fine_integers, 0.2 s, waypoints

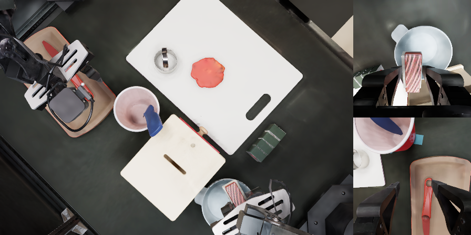R 178 -175 103, -16 36 -92, 98 -6 -20, 52. L 130 222 92, -1 0 -100, 95 -30 -1, 34. Camera 131 37 741, -6 -6 -100, -69 72 0
17814,-17536,10282,-20334,-18535,-1723,5221,13035,22208,9211,-25302,-18479,134,3351

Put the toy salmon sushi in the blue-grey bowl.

16025,-13582,14295,-18675,-17297,-5300,5274,15431,22546,9107,-24706,-19276,140,0
